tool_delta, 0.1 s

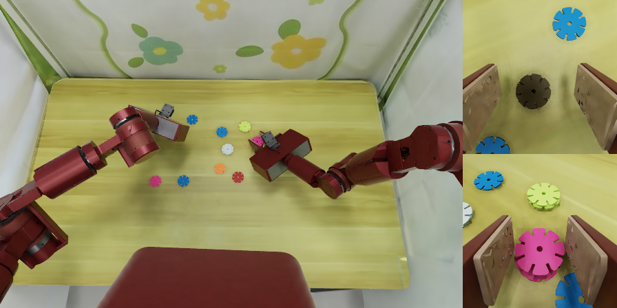R 75 902 412, -50 57 65, 79 -1 61, 32. L -167 884 446, 17 90 39, 92 0 -39, 48. Camera 930, 0 93 38, 100 0 0

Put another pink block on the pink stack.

R498499502500500500513 L498498502500500499499
